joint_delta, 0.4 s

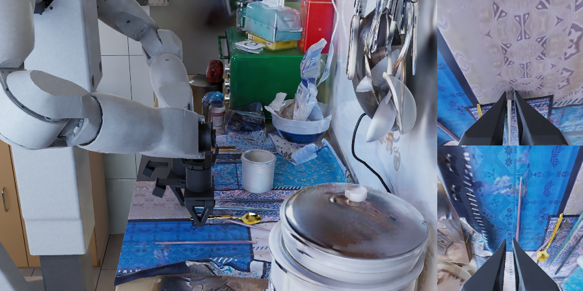R joints -43 -69 80 112 50 37 59, 396 -302 80, 0 0 -100, 2 100 0, 12. L joints 44 21 -91 -97 -49 -19 78, 354 -95 15, 0 1 -100, 18 98 1, 15. Camera 399 -1477 809, 3 91 -42, 100 -3 0

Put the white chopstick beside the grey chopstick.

R500500500500500500500499 L508492508526504480486499
